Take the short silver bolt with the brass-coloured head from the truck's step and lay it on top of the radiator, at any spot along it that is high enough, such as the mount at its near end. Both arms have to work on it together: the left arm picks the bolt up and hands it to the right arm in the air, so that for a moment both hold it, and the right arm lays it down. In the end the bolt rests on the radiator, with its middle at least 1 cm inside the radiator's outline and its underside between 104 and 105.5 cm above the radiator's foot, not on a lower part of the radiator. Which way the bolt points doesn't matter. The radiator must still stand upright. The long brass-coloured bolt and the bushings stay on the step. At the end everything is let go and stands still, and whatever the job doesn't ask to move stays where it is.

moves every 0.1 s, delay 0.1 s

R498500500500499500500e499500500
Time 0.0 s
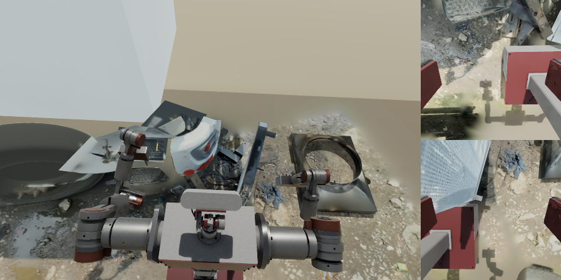C557 R615812377501597525600501496084e628798305 L401808406500600499600500495085e391785346

R489498501500494502500e495501502 L498500501
R482497500500488504500e491501503 L498500501
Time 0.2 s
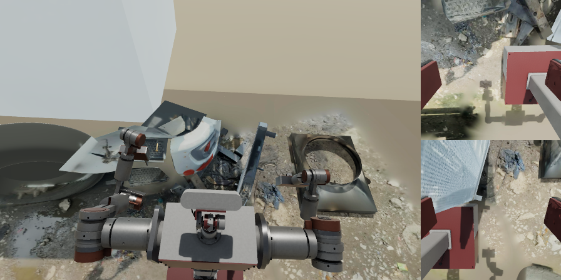C557 R615812377500597524600501497084e628798305 L401808406500600499600500495085e391785346

R476496500500483506500e487502503
R470494499501480508500e484502505
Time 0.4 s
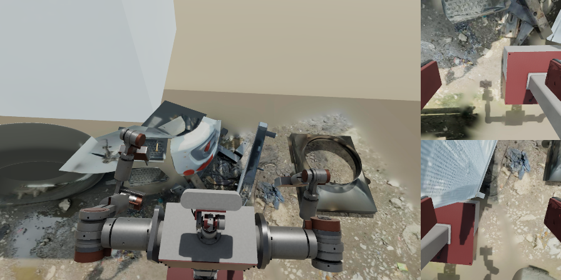C557 R611812376495597523600504507084e626798305 L401808406500600499600500495085e391785346

R466492498502477510500e482502505
R463489498503474511500e480502507
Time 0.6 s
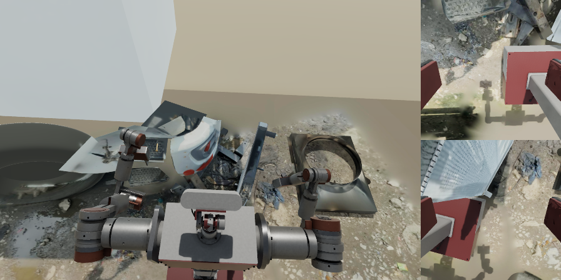C557 R605811376485596522597510523084e623798306 L401808406500600499600500495085e391785346

R461486497505472512500e478501507
R460484496507471513500e477501507
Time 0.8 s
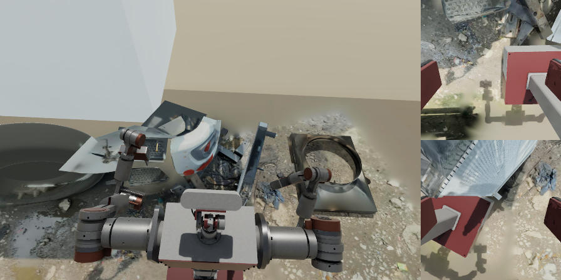C557 R598809375473594520589517542084e619799308 L401808406500600499600500495085e391785346

R460481495510471513500e476501506
R461479495512471514500e476500506
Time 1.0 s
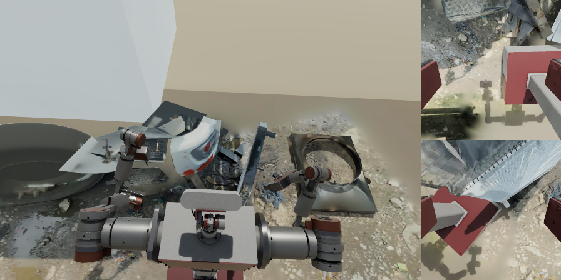C557 R590805374460590517575522562084e614799309 L401808406500600499600500495085e391785346

R464478494513472514500e477499507
R467476494514474514500e477499507
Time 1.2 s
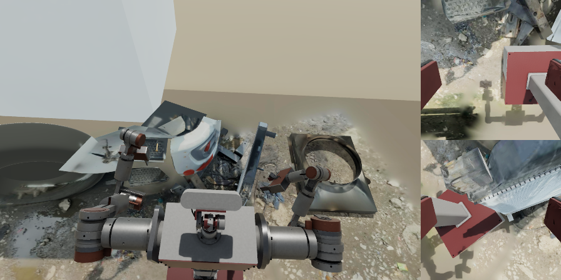C557 R582801373448584515557522579084e610799311 L401808406500600499600500495085e391785346

R471476494514477514500e479498506
R475478494514480513500e481498505
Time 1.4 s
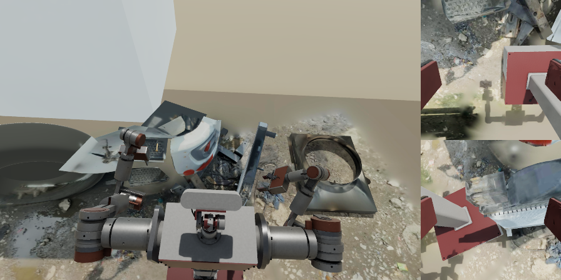C557 R576797372437577512539518590084e605799312 L401808406500600499600500495085e391785346

R479480495514483511500e483498504
R483483496512486509500e486498504
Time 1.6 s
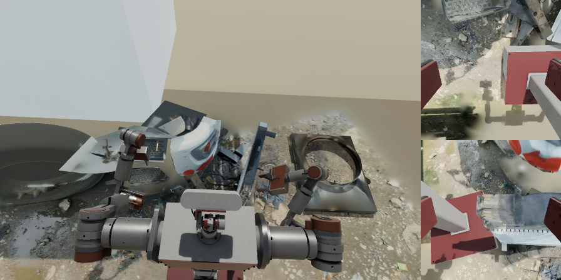C557 R572793371429570510524511596084e602798313 L401808406500600499600500495085e391785346

R487487497509490507500e489498503
R492491498506494504500e493499502
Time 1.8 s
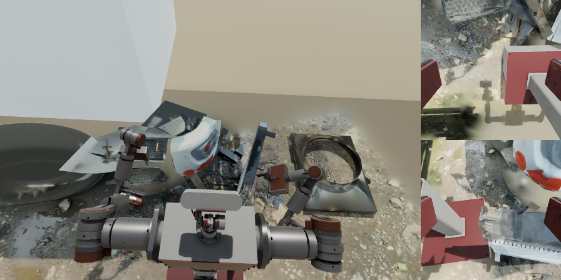C557 R569790370424565508515505599084e600798314 L401808406500600499600500495085e391785346

R495495500503498502500e497500501
R496497501
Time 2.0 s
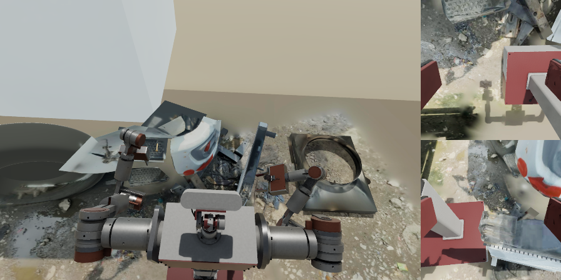C557 R568789369423563507512503599084e599798314 L401808406500600499600500495085e391785346

R497498500
R497497501
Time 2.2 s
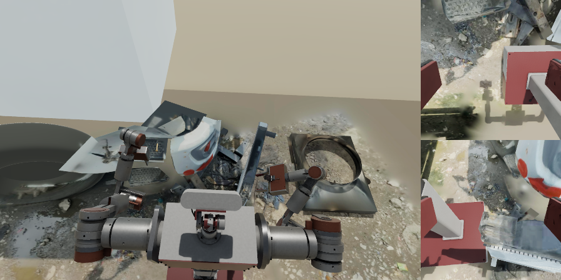C557 R568789369423563507511503599084e599798314 L401808406500600499600500495085e391785346

R497497501
R498498500
hold
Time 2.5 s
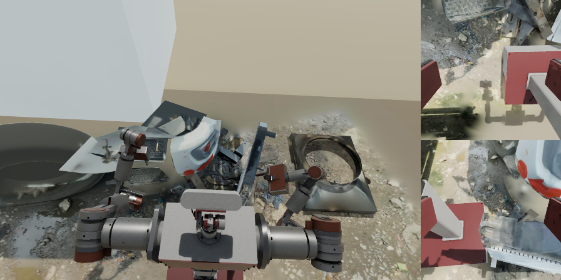C557 R568788369422563507511503599084e598798314 L401808406500600499600500495085e391785346

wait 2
L501502501501500500500e500501498
L502508506504501498500e500505493
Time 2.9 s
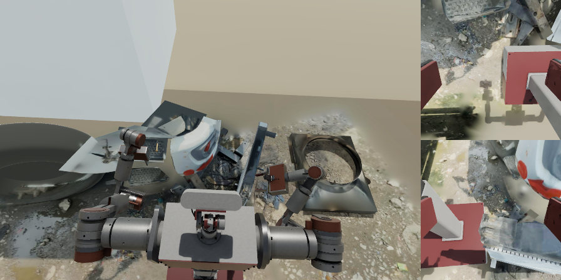C557 R567788369422563507511502599084e598798314 L401808406500600499600500495085e391786345

L504515511507502496500e499509486
L505520515510502496500e499513479
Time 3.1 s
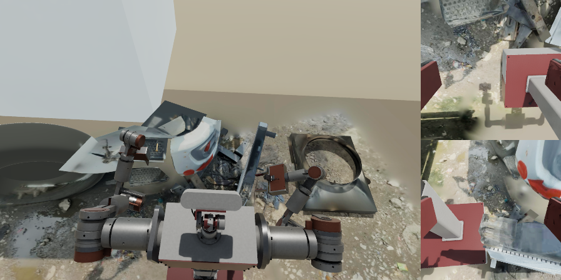C557 R567788369422563507511502599084e598798314 L402811407502600503600498494085e391787343

L505522518513502495500e499516473
L503523520516502495500e498517468
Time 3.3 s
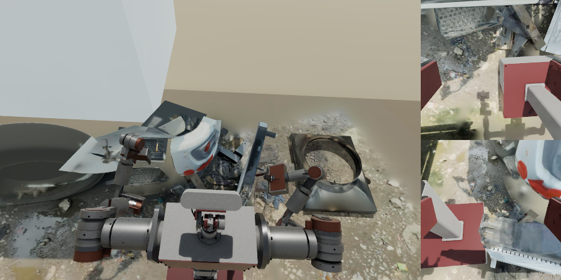C557 R567788369422563507511502599084e598798314 L403815411507599512600494492085e391790339

L501521521518503496500e498518464
L498518520518503497500e498516462
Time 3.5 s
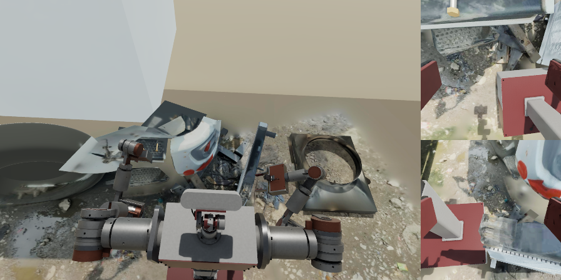C557 R567788369422563507511502599084e598798314 L404820416511596525599491489085e390793331

L495513518519502498500e498515460
L493508516519501499500e498513459
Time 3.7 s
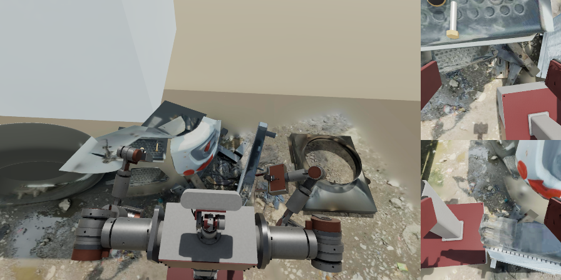C557 R567788369422563507511502599084e598798314 L404823421514591538598491485085e389797323

L490504512518501501500e498511461
L488500509517501502500e498508463
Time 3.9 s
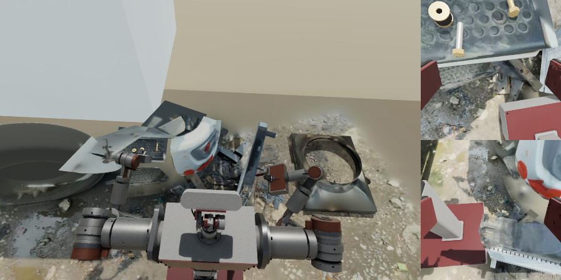C557 R567788369422563507511502599084e598798314 L402824425516584551598492483085e389800315

L488497505515501502500e499506467
L489496503512501502500e499504473
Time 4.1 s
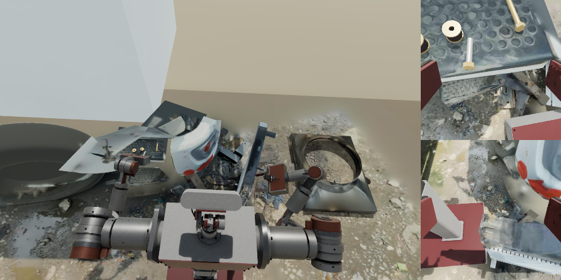C557 R567788369422563507511502599084e598798314 L400823427515577562598495482085e388801307

L492496502509500502500e499502480
L496497500505500501500e499501488
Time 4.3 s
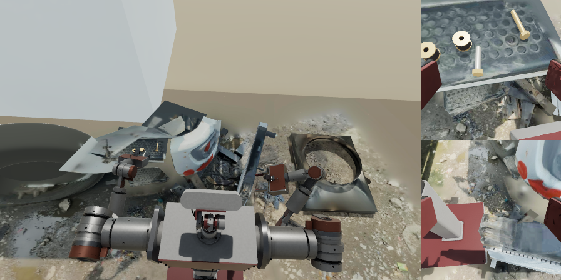C557 R567788369422563507511502599084e598798314 L398822428515572568598498481085e388802302

Le500500496
hold
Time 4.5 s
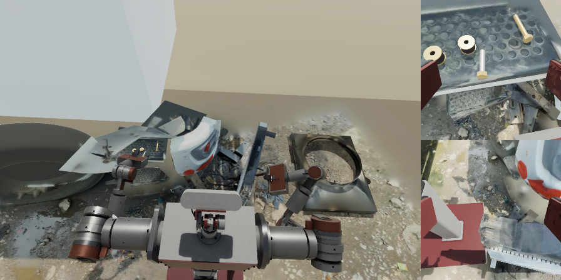C557 R567788369422563507511502599084e598798314 L397822428514570570598499481085e388802300

hold
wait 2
R499502501501500501466 L499503502500500500460
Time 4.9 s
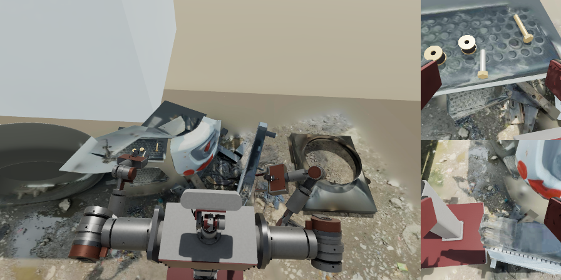C557 R567788369422563507511502599084e598798314 L397822428514570570598499481085e387802300

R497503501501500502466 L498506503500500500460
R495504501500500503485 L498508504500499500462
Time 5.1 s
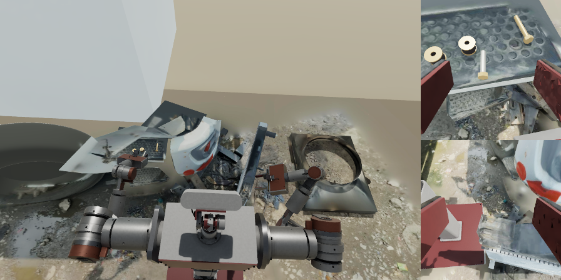C557 R567788370422562508511501599060e598798314 L396822428514570570598499481057e388802300

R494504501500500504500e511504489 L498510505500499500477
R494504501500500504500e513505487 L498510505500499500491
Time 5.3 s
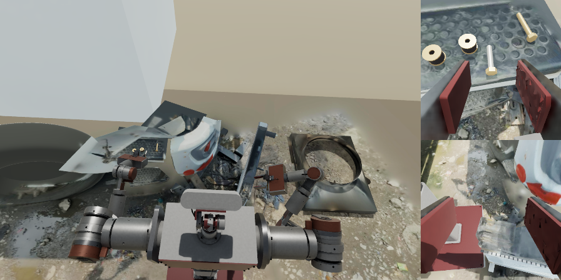C557 R566789370420559509511501599052e598798312 L396824429514570570598499482033e388802300

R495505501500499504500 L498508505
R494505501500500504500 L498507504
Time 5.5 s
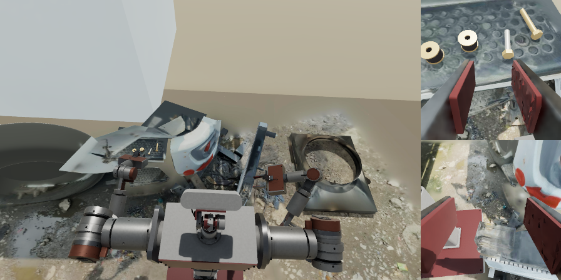C557 R565790371418557509511501599051e600799309 L396827430513570570598499482028e388802300

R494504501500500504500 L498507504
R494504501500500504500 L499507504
